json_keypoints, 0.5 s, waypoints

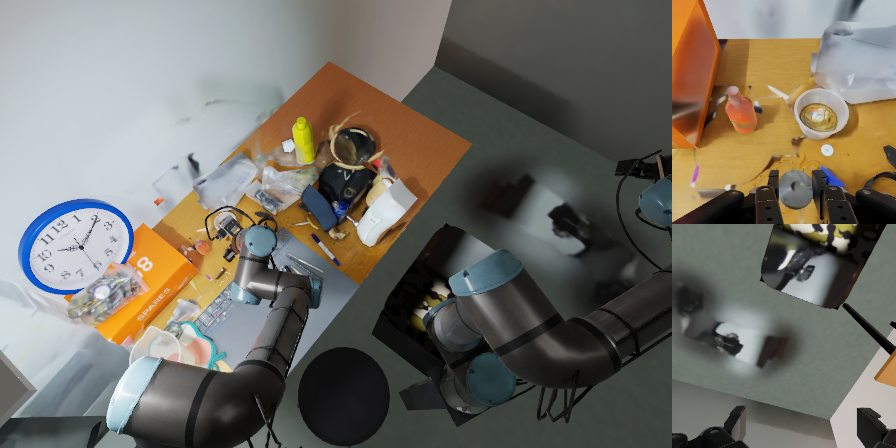R 241 -821 413, 35 -28 -89, 68 73 4, 88. L 662 122 89, 47 23 -85, 44 -90 0, 31. Camera 95 60 1266, 38 -19 -91, -44 -90 0
{"right": {"points": [198.4, -787.4, 519.7, 204.3, -860.5, 410.6, 277.3, -781.7, 414.7]}, "left": {"points": [605.0, 94.3, 191.1, 673.0, 99.0, 89.1, 650.8, 144.8, 89.1]}}

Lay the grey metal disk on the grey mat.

{"right": {"points": [198.6, -787.4, 519.6, 204.4, -860.5, 410.5, 277.5, -781.6, 414.6]}, "left": {"points": [441.8, 88.5, 167.5, 505.0, 98.7, 65.5, 498.5, 118.1, 65.5]}}
